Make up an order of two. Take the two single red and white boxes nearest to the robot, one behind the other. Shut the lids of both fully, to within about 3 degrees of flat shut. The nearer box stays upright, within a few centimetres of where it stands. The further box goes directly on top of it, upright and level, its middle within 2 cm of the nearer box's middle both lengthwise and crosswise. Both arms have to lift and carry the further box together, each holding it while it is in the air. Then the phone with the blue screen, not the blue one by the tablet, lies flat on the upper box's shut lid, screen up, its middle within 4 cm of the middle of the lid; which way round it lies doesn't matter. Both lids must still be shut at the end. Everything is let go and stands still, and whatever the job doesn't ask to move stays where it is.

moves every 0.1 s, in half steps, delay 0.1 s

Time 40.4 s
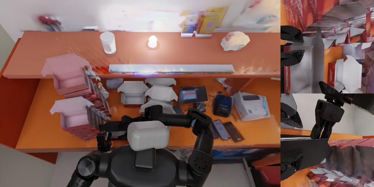C559 R464789347430572498497499600070e589728335 L444803352498557582600497504018e411734226

R502510496 L504474480
R502510498 L508476477
R502510498 L505480484
R502510498 L505478484e488472495
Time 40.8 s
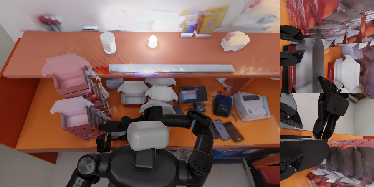C559 R464790347430572498497499600070e589728335 L444799347498557582600499504018e411727222

R502512498 L505476484e486470495
R502512498 L507476481502500500500
R502512498 L507480483
R502510498 L507482485
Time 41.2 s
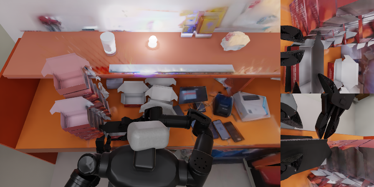C559 R464792346430572498497499600070e589729334 L444796344497556583600499504018e410722221

R502510498 L505482488
R502508498 L505482490502500500500
R502512498 L505484492e486482503
R502514498 L505486494e484486505
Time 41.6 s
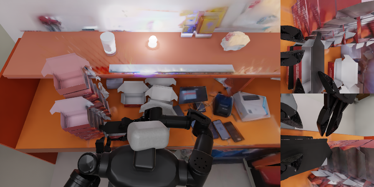C559 R464793346430572498497499600070e589730334 L444794341496556583600500505018e409718220

R502518498 L508488495
R502516498 L506486496
R502514498 L504486498
R502512498 L504488498
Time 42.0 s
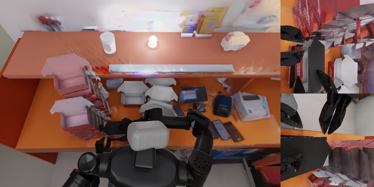C559 R464796346430572498497499600070e589731333 L444793339496556582600500505018e408715220

R502512500 L504488498
R502512498 L504488500e485494507
R500512498 L506490502e483498511
R500512498 L506492503
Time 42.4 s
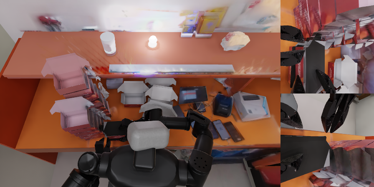C559 R464797346430572498497499600070e589731333 L444792338496556583600500505018e406714220

R500512498 L506492503
R500512498 L504492504
R500512498 L504492504
R500512498 L504494504
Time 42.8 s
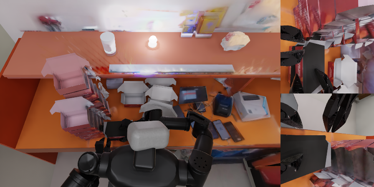C559 R464799346430572499497499600070e589732333 L444792338496556583600500505018e405714221

R500510496 L504494504e487502511
R500506496 L504492504e487502511
R500504496 L506492503
R500504496 L504494504
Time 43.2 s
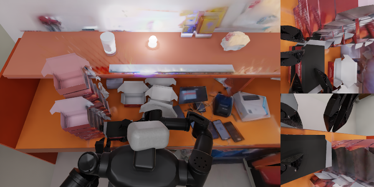C559 R464800346430572499497499600070e589732333 L444792338496556583600500504018e404714222

R500504496 L504494504
R500504496 L504492504
R502504498 L504492504
R502502498 L504492504
L504492504
L504492504
L504496502
hold
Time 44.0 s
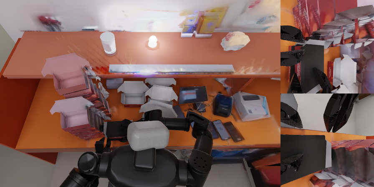C559 R464800346430571498497499600071e589733332 L445791338497556583600499504018e404713222

hold
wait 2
R514488499
R528474500
R555452510500508502500
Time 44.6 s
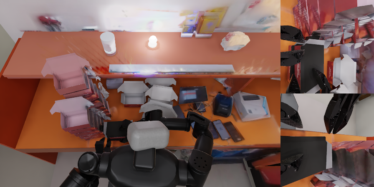C559 R467799344431572497497501600071e593731331 L445791338497556583600499504018e404713222

R569430514502512506500
R584426517504518506505
R586428515506522505505
R585432513506522505508
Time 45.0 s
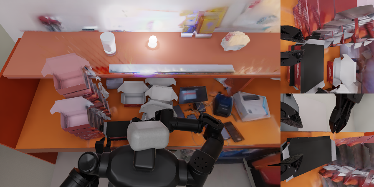C559 R483788345429571505508501600073e608725323 L445791338497556583600499504018e404713222

R585432513505522508506
R588432515505522508507
R588434515504522506505
R587434513504522506507
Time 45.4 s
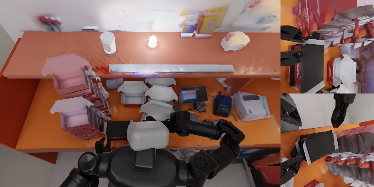C559 R501776346429568516523501597081e624717307 L445791338497556583600499504018e404713222

R588430515506524505505
R589432515506524505507
R587434513506522505505
R571448512504518504505
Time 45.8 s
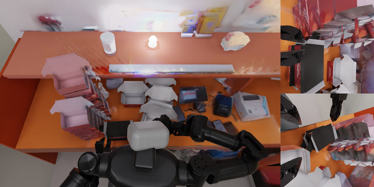C559 R517766347429566527537501593088e634707290 L445791338497556583600499504018e404713222

R551460512504514502500
R523474510504506502500
R507484509
R499490508
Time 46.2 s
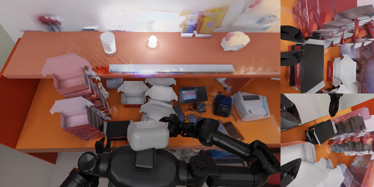C559 R526761347431565532543502590091e637700278 L445791338497556583600499504018e404713222

R501490508
R501490508
R499490508
R499490508
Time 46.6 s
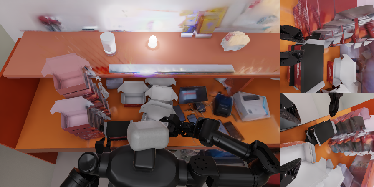C559 R526760348431565532543501590091e637700278 L445791338497556583600499504018e404713222

R499490508
R499492508
R499490508
R499490508
R499492508
R499492508
R499492508
R499490508
R499490508
R498494506
R498494504
R498494504
R498494504
R498494504
R498494504
R498496504
hold
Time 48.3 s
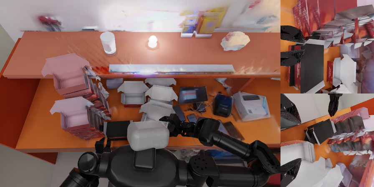C559 R526760348431564533544501590091e637700276 L445791338497556583600499504018e404713222

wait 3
R545528512490514499500e502494478
R648598522465542495500e502478432
R743656506445566488500e498460400
R672608492461546491500e497470436
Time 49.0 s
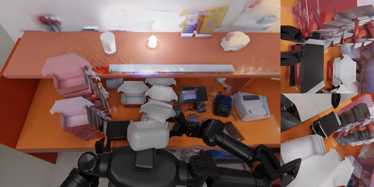C559 R544771351438570535559511580091e637698271 L445791338497556583600499504018e404713222

R612568475475528494500e495476460
R551530482488512499500e496488480
R531520489494508498500
R500504494
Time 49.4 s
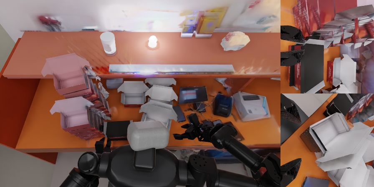C559 R565783349448578535573520565091e636693262 L445791338497556583600499504018e404713222

R502502496
R502502496
R502502496
R502502496
R502502498
R502502498
R502502496
R502502496
R502502498
hold
R502502496
R500502496
hold
R502502498
hold
hold
R500502496
R500502496
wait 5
R509506507500502500500e500502504
R529520530500508498500e501508514
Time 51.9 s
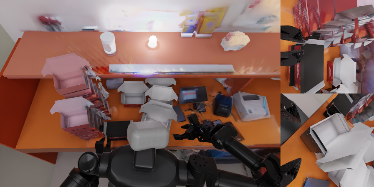C559 R565784349448578535574521564091e636694262 L445791338497556583600499504018e404713222

R557538556502516496500e504518526
R585556577503522494500e503526534
R609578583503528490500e503532540
R623592580501530488500e502538544
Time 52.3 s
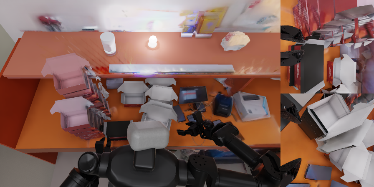C559 R581794363457579544583515553091e637698268 L445791338497556583600499504018e404713222

R630602568501528486500e500542544
R635604555501528484500e497542540
R627600536499526482500e495542537
R610586521499520484500e494538529
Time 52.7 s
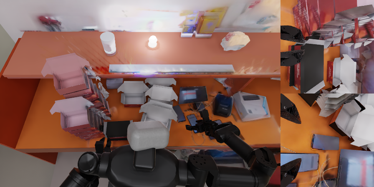C559 R608814375476583551593505535091e637706275 L445791338497556583600499504018e404713222

R581564513499514488500e494530523
R551540508499510492500e495520514
R518516505e499510508
R502504502
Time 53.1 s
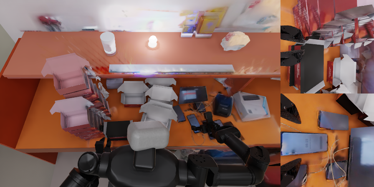C559 R619823376485584552596500528091e636710278 L445791338497556583600499504018e404713222

hold
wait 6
R500510506
R501516510
R501520510498498500500
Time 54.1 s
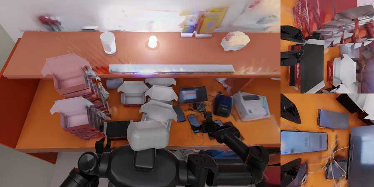C559 R620824378485584553596499529091e635711280 L445791338497556583600499504018e404713222

R501520508
R500518506
R500512504
R500512502
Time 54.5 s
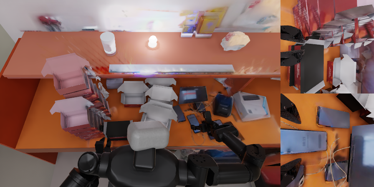C559 R620827380484584552596500529091e635714282 L445791338497556583600499504018e404713222

R498514502
R498514500
R498514500
R500512500
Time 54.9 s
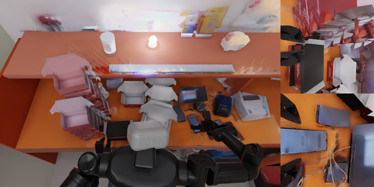C559 R620829381485584552596499529091e634715284 L445791338497556583600499504018e404713222

R498512500
R498512500
R498512500
R498510498
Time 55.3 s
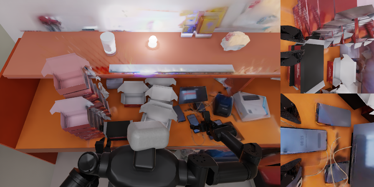C559 R620831382484584552596500529091e633717285 L445791338497556583600499504018e404713222

R500510498
R498510498
R498512498
R498512500
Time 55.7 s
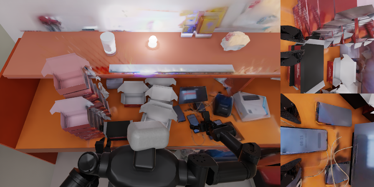C559 R620832382484584552596500529091e633718285 L445791338497556583600499504018e404713222

R498512498
R498510498500498500468
R498508496500498500468
R500506496500500500473
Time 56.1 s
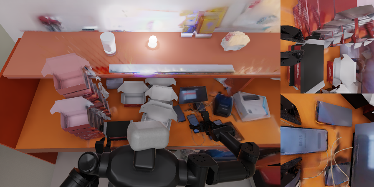C559 R619833383484584552595499530074e633719286 L445791338497556583600499504018e404713222

R500506496498500500487
R500504494498500500486
R500504494498500500486
R500504494
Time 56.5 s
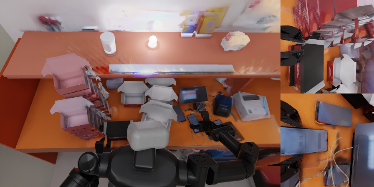C559 R619833383484584552595499530074e633718286 L445791338497556583600499504018e404713222

R500504494
R500504494
R500504494
R500504494
R500504496
R500494496
R500484496
R487458493502498502490
R477434494504494502490
R459414485506490502490
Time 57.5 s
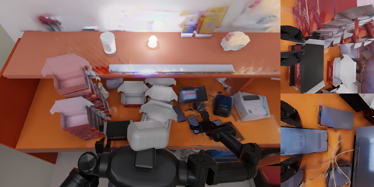C559 R617828379482585550595501532074e634714282 L445791338497556583600499504018e404713222

R444408478506488502490
R433406469506486502490
R433406467508486503490
R433406467508486503490
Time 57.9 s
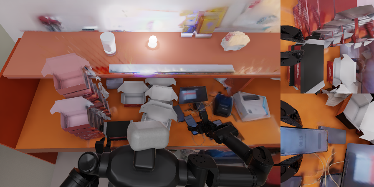C559 R606814372478584550592501540074e636706275 L445791338497556583600499504018e404713222

R435408465506486502490
R431406467506486502490
R433406467506486502490
R433406465506486502490
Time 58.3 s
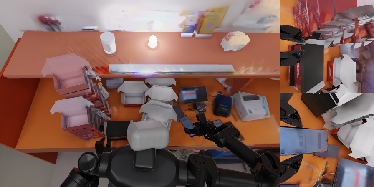C559 R591796362471582549587501549074e637695264 L445791338497556583600499504018e404713222

R433406465508486501490
R429410472508482503490
R426414474506480503490
R416418485508476503490
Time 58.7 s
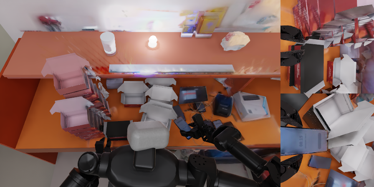C559 R577780353464581546581502559074e635689258 L445791338497556583600499504018e404713222

R409422493508472503490
R404428498508468503490
R400426502508466503490
R400426500508466505490
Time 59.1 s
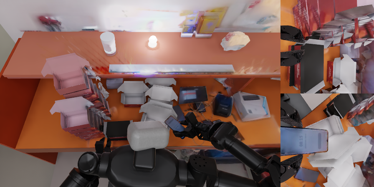C559 R559768350454579539566502575074e636691263 L445791338497556583600499504018e404713222

R398424502508466505490
R404430502506468503490
R406430504508468505490
R432446508508478505490
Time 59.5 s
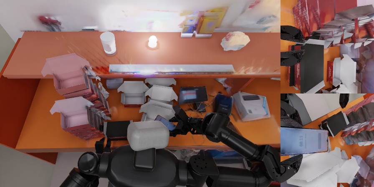C559 R540756348444577529547501588074e637697277 L445791338497556583600499504018e404713222

R454460506506486503490
R480478506504494502490
R491484507
R497492506
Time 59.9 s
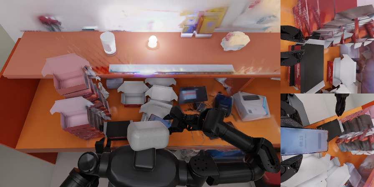C559 R534752348441576526541501591074e636699285 L445791338497556583600499504018e404713222

R497492506
R498492506
R497492506
R497492506
R498492506
R498492504
R497492506
R497492506
R497492506
R498492504
R498492504
R498492504
R497492506
R497492506
R498494504
R498494504
R498494504
R498494504
R498494504
R498496504
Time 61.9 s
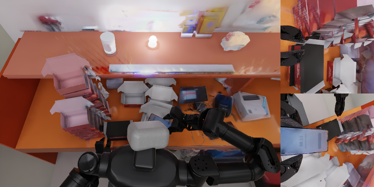C559 R534751348441576527542500591074e636699285 L445791338497556583600499504018e404713222

R498496502
R500496502
hold
hold
R498498502
R498498502
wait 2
R494498504e499502508
R485500513498496504490e496510522
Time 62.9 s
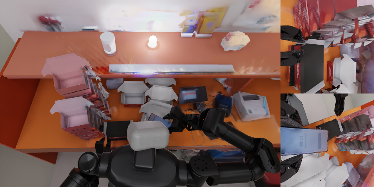C559 R534751349441576528542500591074e636699285 L445791338497556583600499504018e404713222

R468504523497492506490e489518543
R450510532495492508490e481528566
R433516536493488511490e471534583
R419526541493486511490e459536594
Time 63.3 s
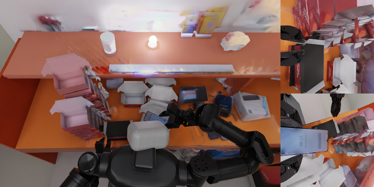C559 R525752355435573522536504593074e631704298 L445791338497556583600499504018e404713222

R405538538491484509490e446538603
R394550531490482505490e431538610
R386560523490478501490e417536609
R381570514490476497490e402530606
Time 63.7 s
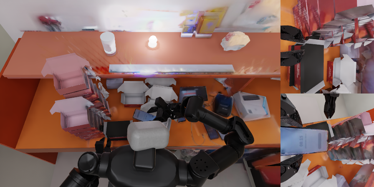C559 R505761363430571510524510597074e618711317 L445791338497556583600499504018e404713222

R380578504493476493490e394526597
R383584491495476488490e386520584
R390586481499476486490e383516572
R402582478501476484490e386510557
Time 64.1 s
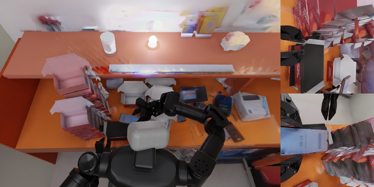C559 R481777363435576497508511599074e598716334 L445791338497556583600499504018e404713222

R416576477503478484490e393506545
R430566480505480486490e406504532
R446556480505484488490e423502520
R463542485505488490490e443500513
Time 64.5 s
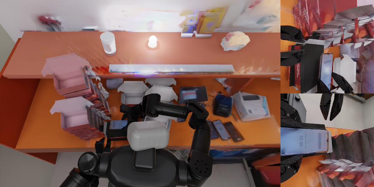C559 R468789359443581491497509600074e581717342 L445791338497556583600499504018e404713222

R477524490503492494490e464500507
R492510497e486498503
hold
hold
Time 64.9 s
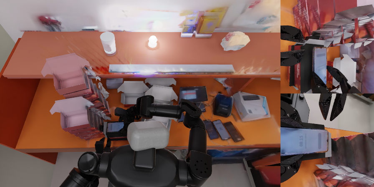C559 R464794358446584490492507599074e574717343 L445791338497556583600499504018e404713222

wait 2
R500504498
R500508498
R500512498
R500514498
R498512496
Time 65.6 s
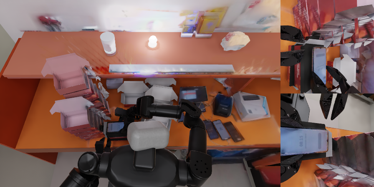C559 R464795358446584490492507599074e574718343 L445791338497556583600499504018e404713222

R498512496
R498512498
R500512498
R500510496
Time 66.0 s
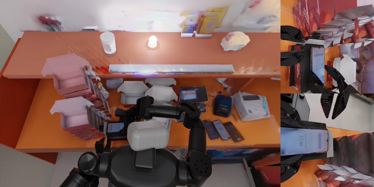C559 R464797358446584490492507599074e573719343 L445791338497556583600499504018e404713222

R500510496
R500510498
R500512498
R500512498
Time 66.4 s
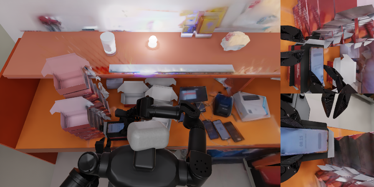C559 R464799358446584490492507599074e573719343 L445791338497556583600499504018e404713222

R500510496
R498506496
R498502498
hold
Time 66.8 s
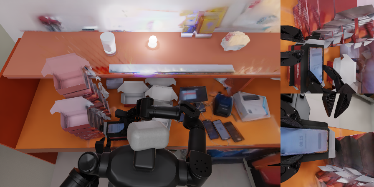C559 R464800358446584490492507599074e573720343 L445791338497556583600499504018e404713222

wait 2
R500500498500500500519
R500500498500500500519
R500500498500500500516
R500498498500500500508
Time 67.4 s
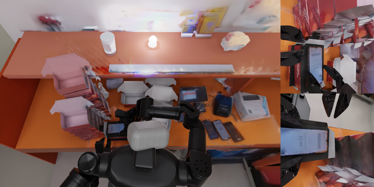C559 R464800358446584490492507599088e573720342 L445791338497556583600499504018e404713222

R508474499500500504500
R516452501502500506500
R537426509505502516500
R551410508508502523500
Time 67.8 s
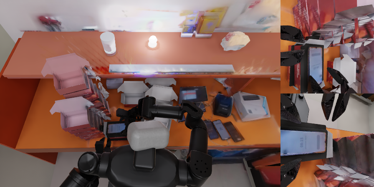C559 R466791357441580491491505599093e581718341 L445791338497556583600499504018e404713222

R555424510508502519500
R540438503505500516500
R520466500503500510500
R510490505
